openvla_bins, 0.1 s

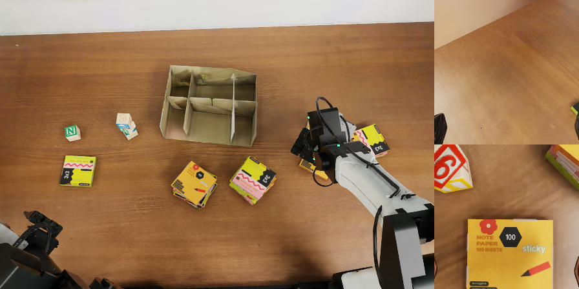R 266 21 905, 22 -4 98, 86 47 -18, 100. L -404 181 704, -72 -28 64, 57 -76 30, 100. Camera 899, 1 -37 -93

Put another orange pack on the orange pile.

144 127 126 125 136 150 254 128 128 128 128 128 128 255
